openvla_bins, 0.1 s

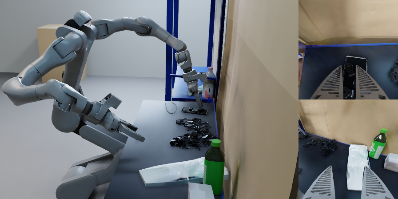R -47 143 1427, 77 44 45, 33 33 -89, 93. L 325 41 2157, 36 90 26, -17 34 -93, 38. Camera 813, 0 -94 -34

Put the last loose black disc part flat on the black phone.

128 128 128 128 128 128 200 125 119 122 129 128 128 84
